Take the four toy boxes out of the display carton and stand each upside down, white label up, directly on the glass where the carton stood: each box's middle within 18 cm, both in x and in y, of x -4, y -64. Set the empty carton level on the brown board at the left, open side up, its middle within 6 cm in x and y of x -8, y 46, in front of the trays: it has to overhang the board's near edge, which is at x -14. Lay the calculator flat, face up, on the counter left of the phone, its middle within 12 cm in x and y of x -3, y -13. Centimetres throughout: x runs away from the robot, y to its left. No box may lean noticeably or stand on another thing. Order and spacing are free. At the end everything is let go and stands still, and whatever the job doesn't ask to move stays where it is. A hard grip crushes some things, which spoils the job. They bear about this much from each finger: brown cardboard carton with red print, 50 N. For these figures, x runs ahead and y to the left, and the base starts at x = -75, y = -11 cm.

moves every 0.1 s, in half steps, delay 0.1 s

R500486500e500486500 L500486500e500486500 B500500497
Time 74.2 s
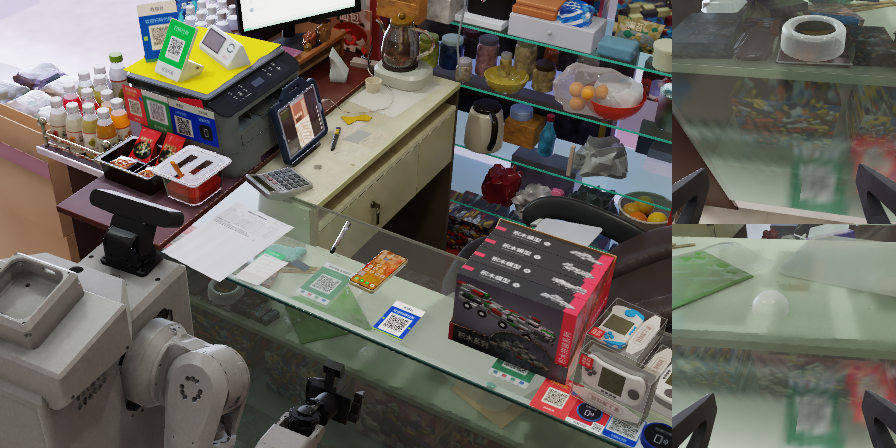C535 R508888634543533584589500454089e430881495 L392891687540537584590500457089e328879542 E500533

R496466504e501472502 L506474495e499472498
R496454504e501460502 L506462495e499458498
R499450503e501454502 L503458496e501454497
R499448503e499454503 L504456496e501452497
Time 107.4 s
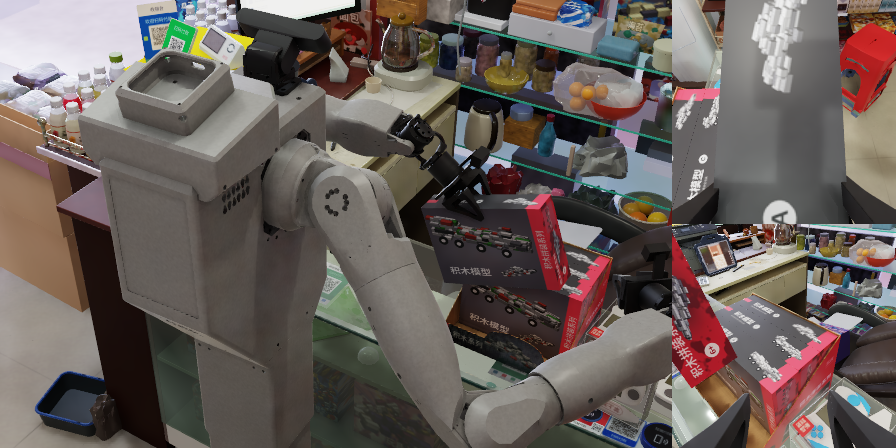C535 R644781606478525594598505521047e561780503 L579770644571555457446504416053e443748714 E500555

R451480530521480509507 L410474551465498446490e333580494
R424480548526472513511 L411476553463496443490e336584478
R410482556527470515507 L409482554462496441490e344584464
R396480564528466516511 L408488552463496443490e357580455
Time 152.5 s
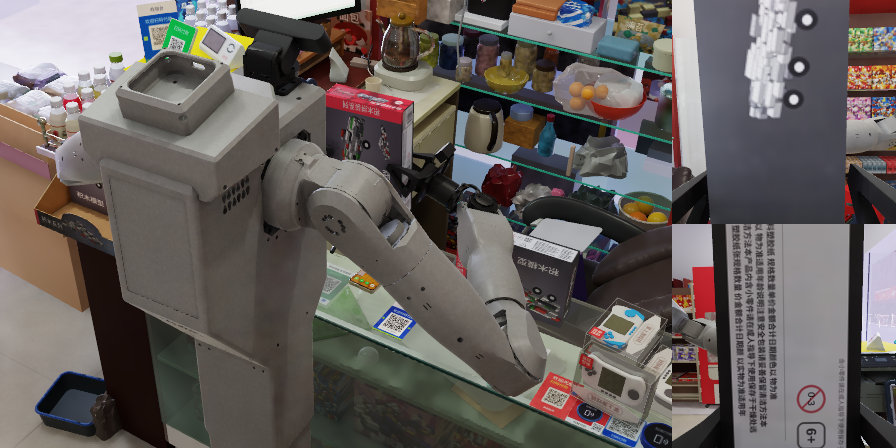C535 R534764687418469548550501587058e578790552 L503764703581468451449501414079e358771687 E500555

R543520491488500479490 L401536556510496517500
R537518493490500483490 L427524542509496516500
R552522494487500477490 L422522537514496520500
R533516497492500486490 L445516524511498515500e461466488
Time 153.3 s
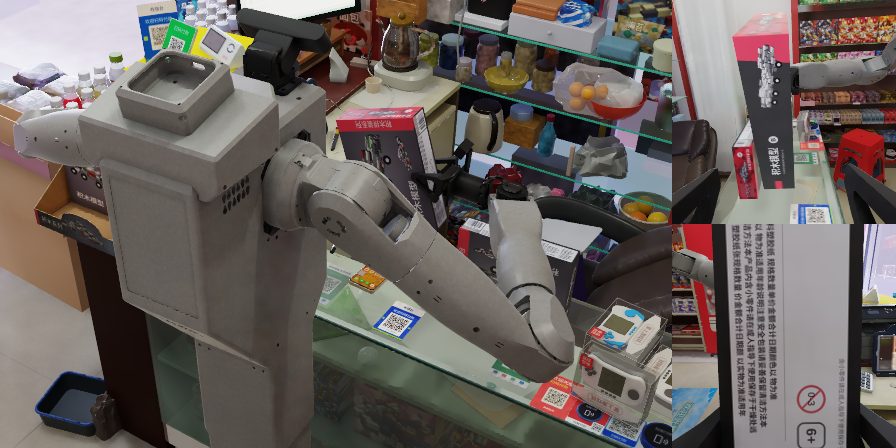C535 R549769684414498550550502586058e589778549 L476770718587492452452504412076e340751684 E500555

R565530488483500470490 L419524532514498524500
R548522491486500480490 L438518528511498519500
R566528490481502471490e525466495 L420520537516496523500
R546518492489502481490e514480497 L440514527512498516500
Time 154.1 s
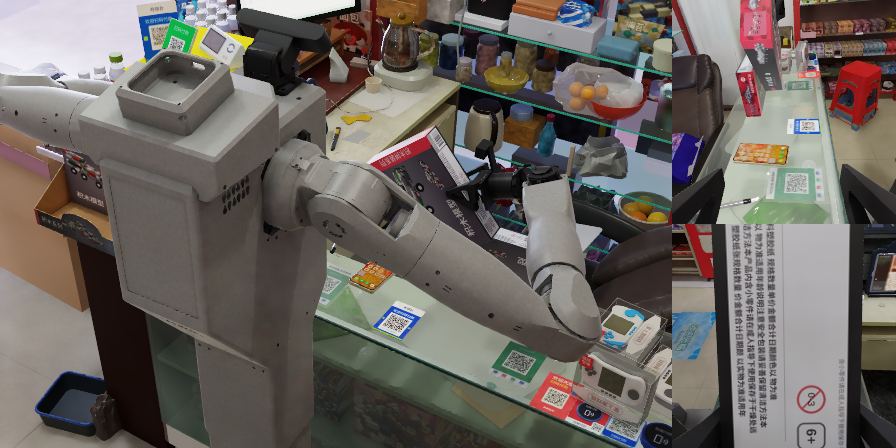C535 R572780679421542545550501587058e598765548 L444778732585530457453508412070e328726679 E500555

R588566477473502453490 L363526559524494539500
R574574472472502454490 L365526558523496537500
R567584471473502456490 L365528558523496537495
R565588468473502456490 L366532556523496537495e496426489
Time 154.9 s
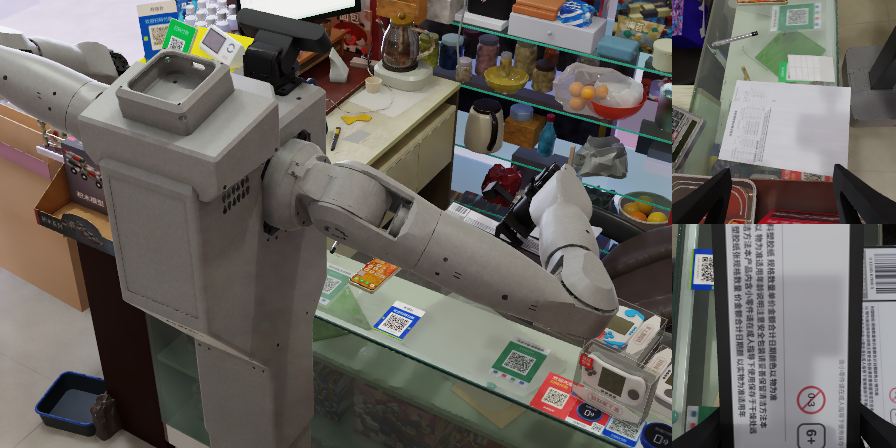C535 R596812669463590522551500586058e603757549 L393787755559579481453515413062e324700674 E500555

R530564488488504484490e491524508 L384534555520496530500
R516564491492502491490 L389544547516498528500
R505558493 L398550547513498523500
R505550493 L403554548511498519500
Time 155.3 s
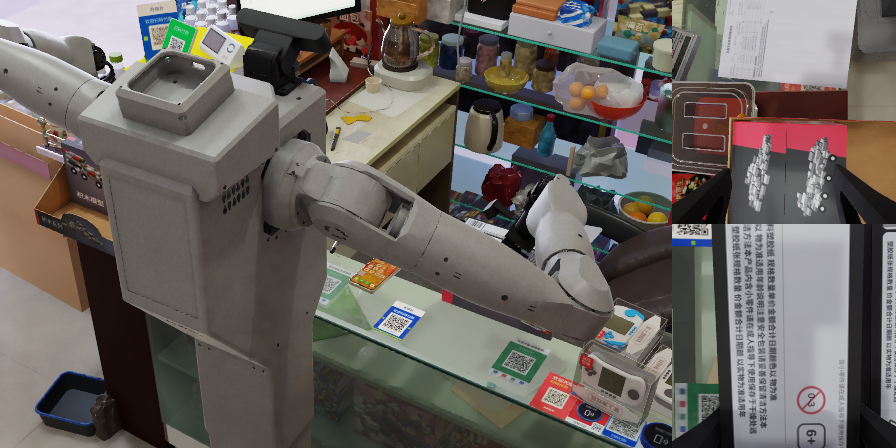C535 R599821667470594518551500586059e602759551 L373792765544589493451517414062e324698674 E500555

R508536493 L411560546507498517500
R510526494 L415564544507500517500
R509520492498502497514 L437556538507500512500
R508518493499502498510 L453554527505498509500
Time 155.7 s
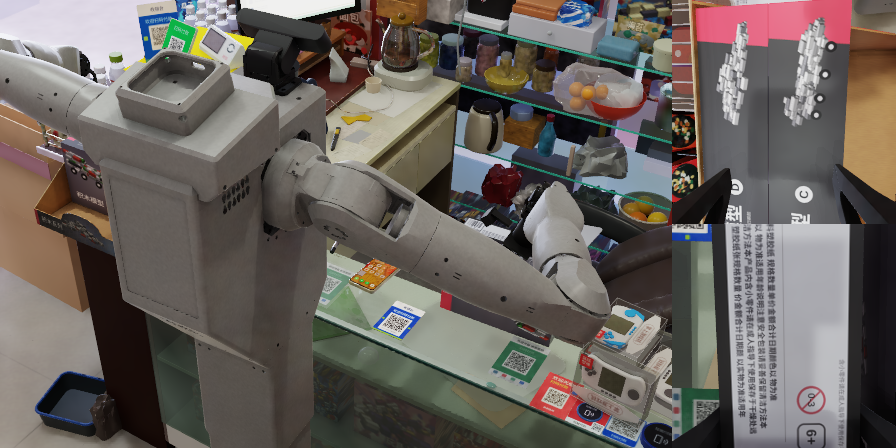C535 R599824668470594518551500586059e601761551 L353804775531595499450516415062e324708676 E500555

R508516493499502498509 L479542512
R508514491 L495532503
R509510488 L502518499
R511504487495502496500 L500508500
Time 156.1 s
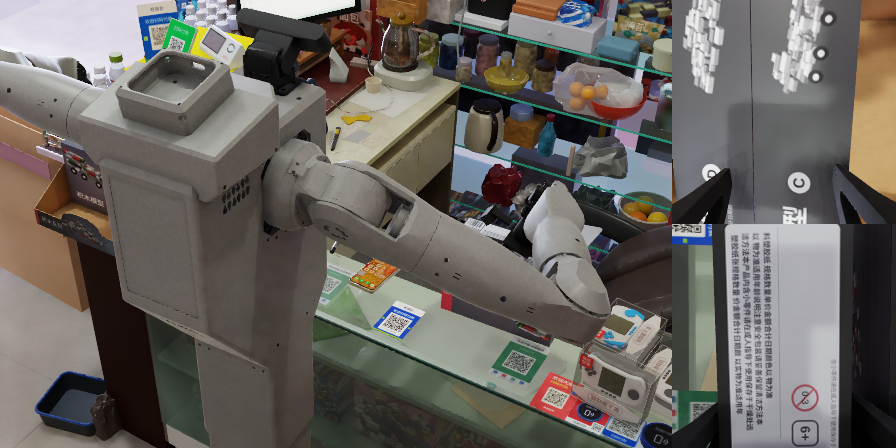C535 R599824669469593519551499586067e601761551 L351809776530596500450516415062e325714677 E500555

R510482490
R515464489
R519442489
R522426490
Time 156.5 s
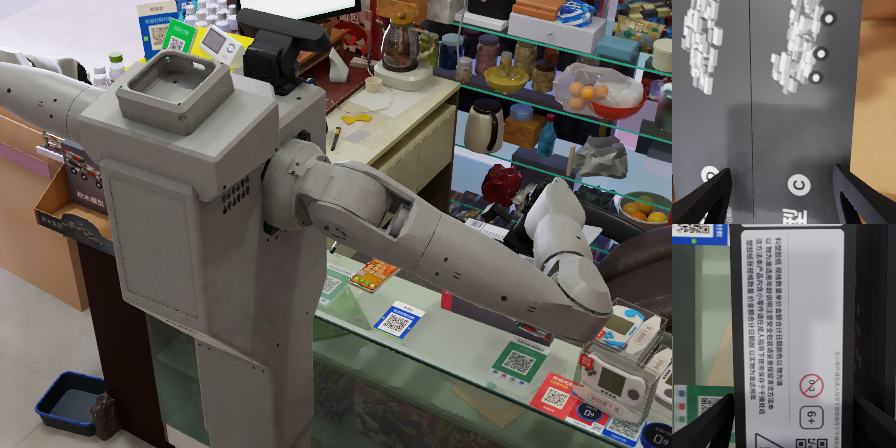C535 R599820667469594518551500586067e602759550 L351810776530595500450516415062e325715677 E500555

R521422488
R519422489
R517434490
R516446491
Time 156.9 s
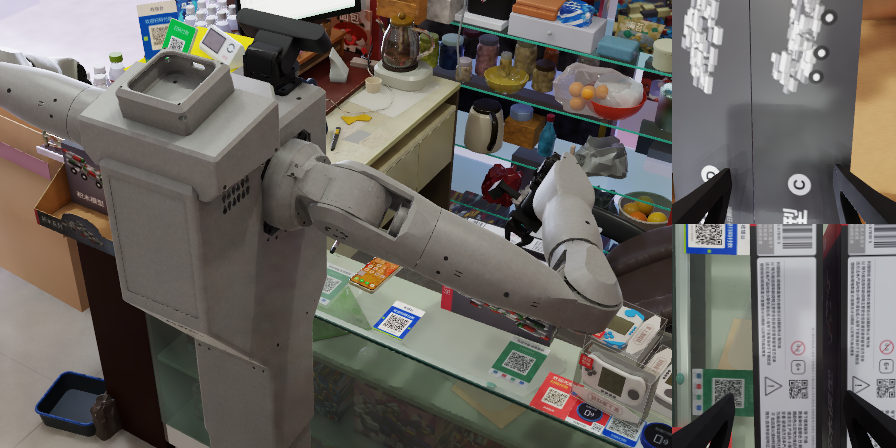C535 R602802666470594518551500586067e605752549 L351810776530595500450516415062e325715677 E500555

R514468492
R509484492
R508498493
R505504493
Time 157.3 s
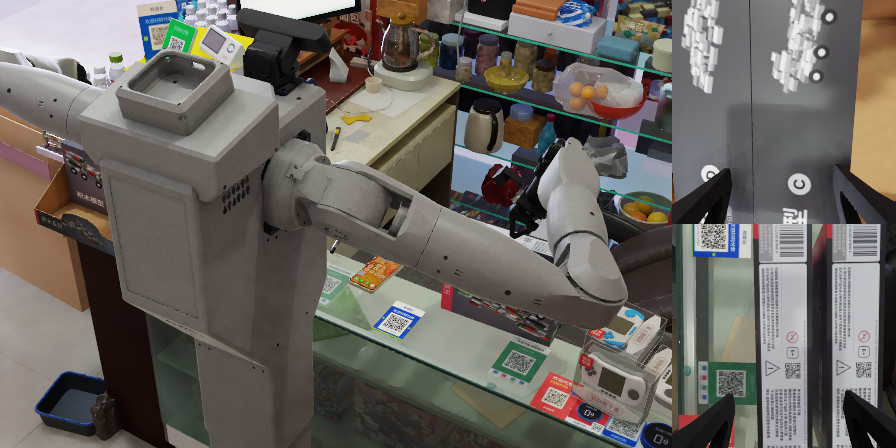C535 R602796666470594518551499586067e606750548 L351810776530595500450516415062e325715677 E500555

R506508494
R506506494
R506506494
R506508494
R507506496
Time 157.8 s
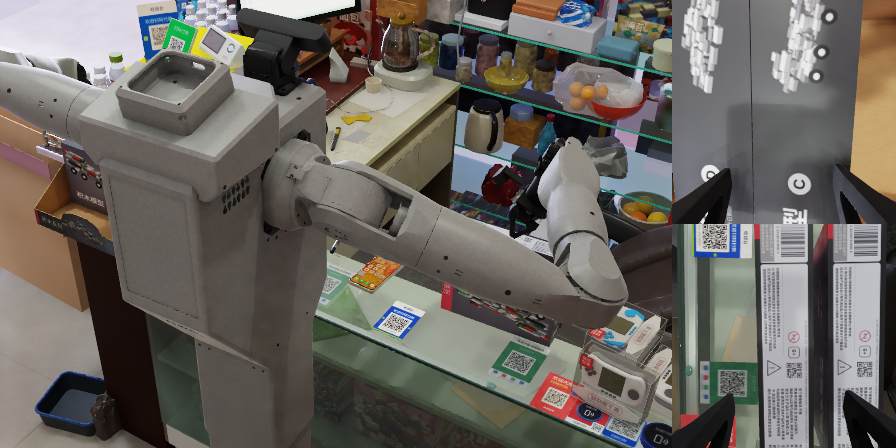C535 R603796666470594518552500586067e606750548 L351810776530595500450516415062e325715677 E500555

R502506496
R503506498
R502504499
R500504500
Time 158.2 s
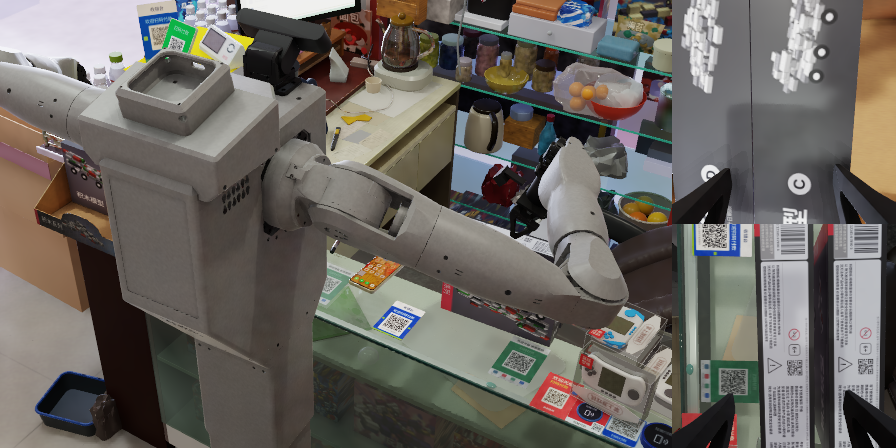C535 R603796665471594518552500586067e606749548 L351810776530595500450516415062e325715677 E500555

hold
R500504500
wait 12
L502502503
L504504507500502500500
L504510507
L508522502
L506518499
L505510497
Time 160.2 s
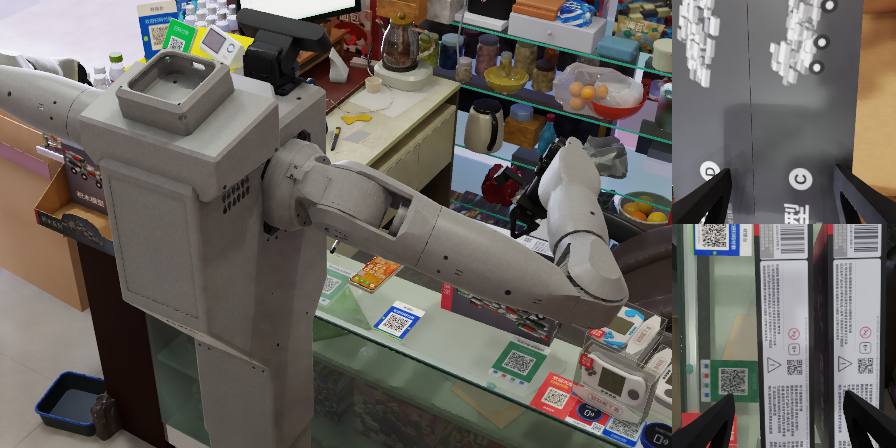C535 R603796665471594518552500585067e606749548 L350810777529596500448515416062e325716677 E500555

L501506490
L494506481
L490506474496500500500
L486508471493502504500
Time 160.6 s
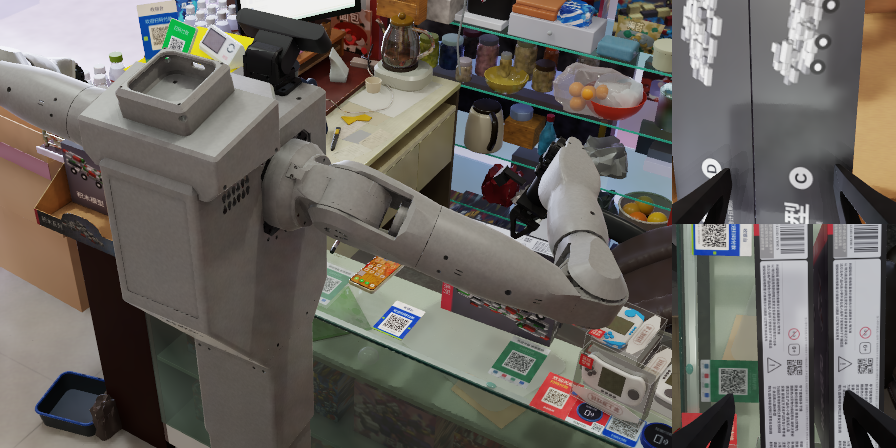C535 R603796665471594518552500586067e606749548 L349810776530595502450517415062e325714677 E500555

L492512477493500504500
L493516479486500508500
L494518481476500511500
L503520489483500507500
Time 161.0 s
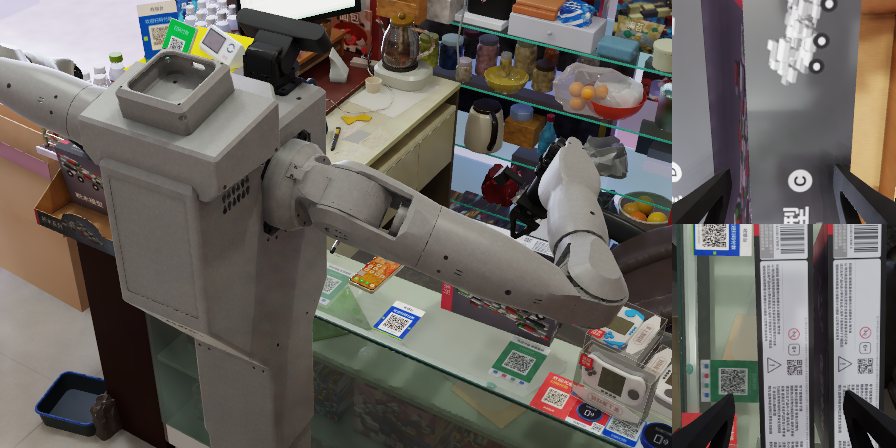C535 R603796665471594518552500586067e606749548 L346811771524597493448507415062e325713677 E500555

L511522499485498506500
L508518498480500509500
L512526498476500511500
L520524507481498506500
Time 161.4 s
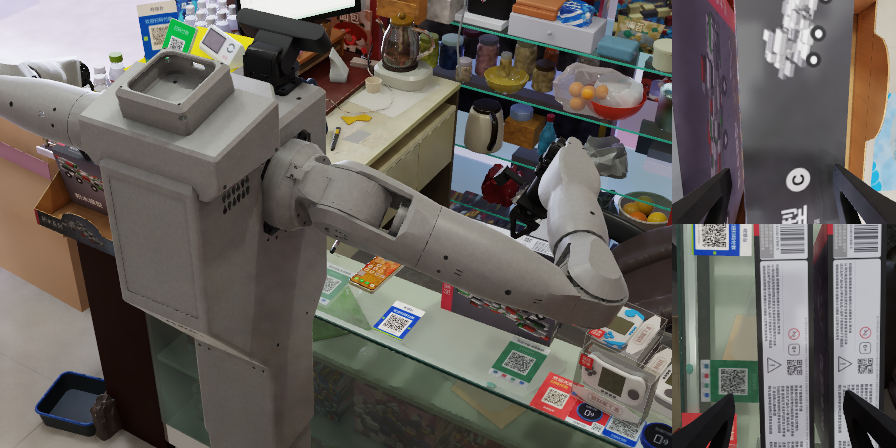C535 R603796665471594518552500585067e606749548 L344813770514596477448487415062e328726679 E500555

L520518507491498500500
L520512507
L514510501
L506510494
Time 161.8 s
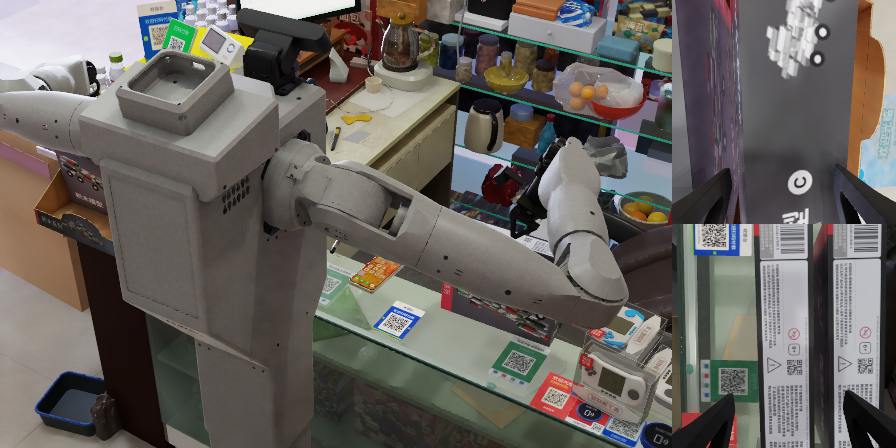C535 R603796665471594518552500585067e606749548 L345813771513596474449484415062e331733681 E500555

L500500500
L500500500500500500500
L504502500
L504504500
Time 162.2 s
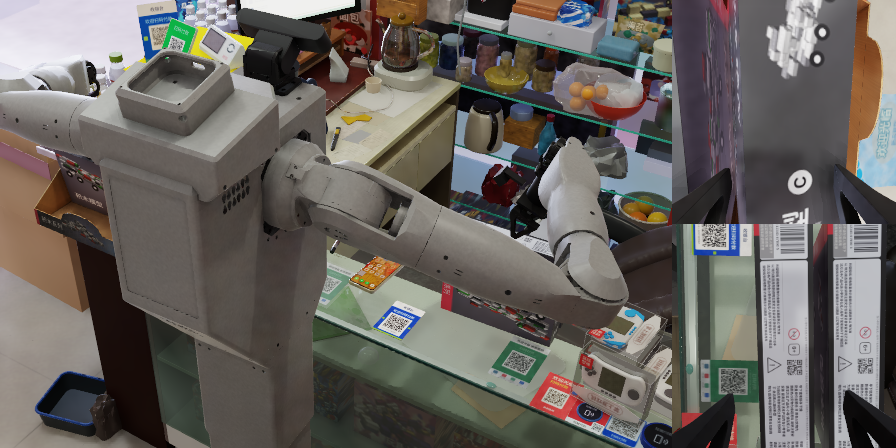C535 R603796665471594518552500585067e606749548 L345813771513596474449483415062e331733681 E500555

L504504500
L504504500
L503504501
L503504501
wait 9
L500496500498500501500
L500490500494500501500
L501486502494500501500
L503490505497500499500
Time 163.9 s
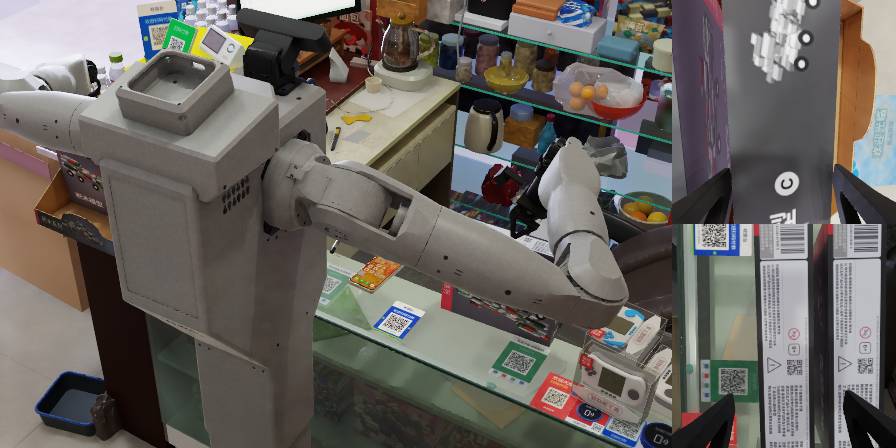C535 R603796665471594518552500585067e606749548 L346812770512595471449481416062e331733681 E500555

L499492503
L497494502
L495494499501500502505
L492496493499500503505
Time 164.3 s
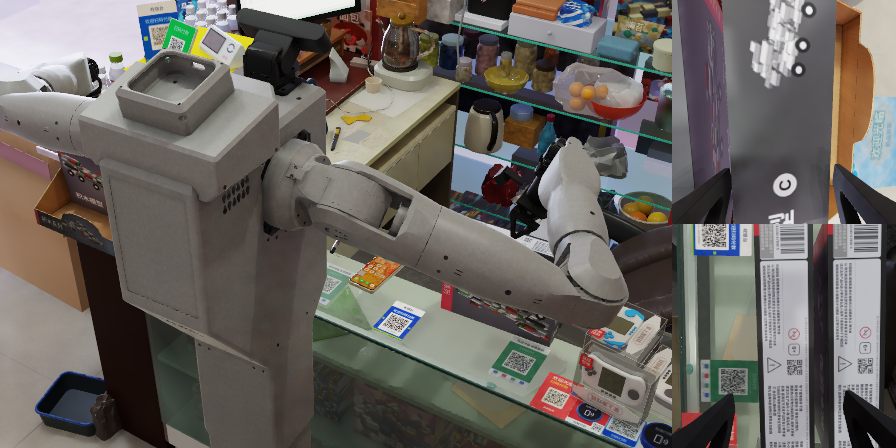C535 R603796665471594518552500585067e606749548 L346811771513595470449480416063e331733681 E500555

L488498491505500497514
L485500490510500494512
L480502486508500498507
L479504487508500498500
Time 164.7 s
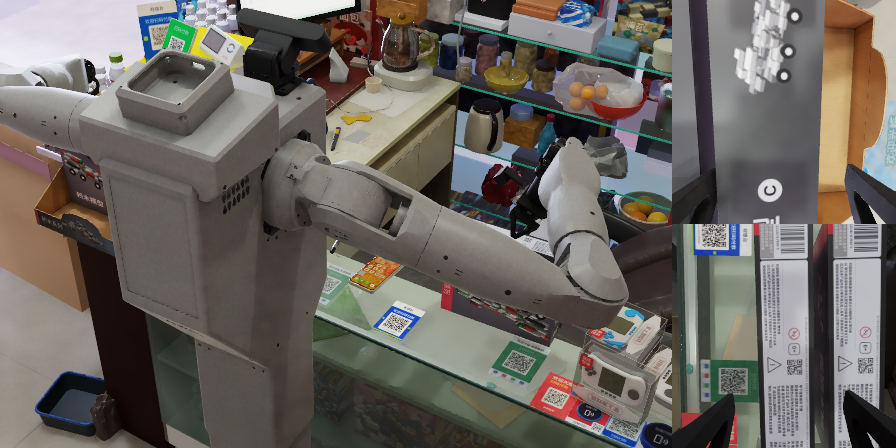C535 R603796665471594518552500585067e606749548 L346811770517596476449488415077e328728680 E500555

L488510495513500495500
L491512492510502494500
L491510492508502498500
L495512496508500498500
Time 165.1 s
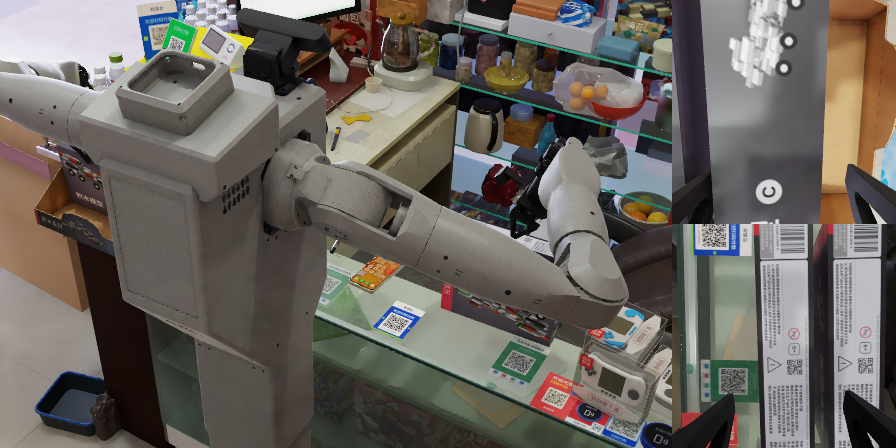C535 R603796665471594518552500585067e606749548 L346813770521597484449497414077e326721678 E500555

L500514496507502496500
L500514496507502496500
L498512497505500497500
L497512495505500497494
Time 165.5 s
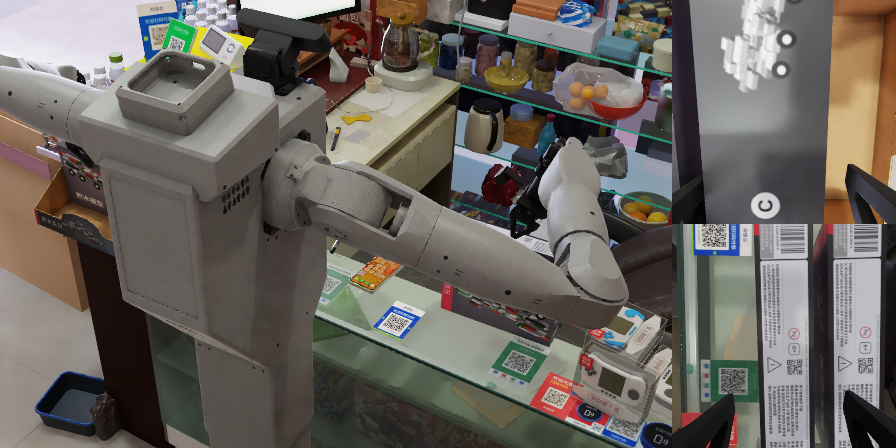C535 R603796665471594518552500585067e606749548 L346816770524597491449505414077e325717677 E500555

L501514497505502497494
L500516496505502497500
L501514497507502496500
L500514496505502497500
